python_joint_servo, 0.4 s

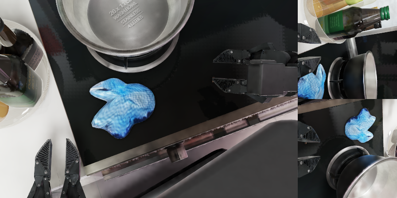R joints 58 -56 -20 -164 -8 52 20, 272 -193 115, 51 39 -77, 83 -46 31, 30. L joints 60 25 -4 -141 0 4 -1, 279 144 107, 88 -36 -32, -41 -91 -11, 29. Camera 148 26 797, 19 -10 -98, -46 -89 0
right.servo_j([1.005, -0.971, -0.343, -2.864, -0.147, 0.902, 0.343])
right.gripper.move(0.030)
left.servo_j([1.041, 0.432, -0.072, -2.463, -0.005, 0.071, -0.019])
left.gripper.move(0.029)

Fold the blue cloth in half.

right.servo_j([0.010, -1.228, 0.631, -2.834, 0.031, 1.179, 0.497])
right.gripper.move(0.029)
left.servo_j([0.896, 0.477, -0.148, -2.402, -0.056, 0.131, -0.080])
left.gripper.move(0.028)
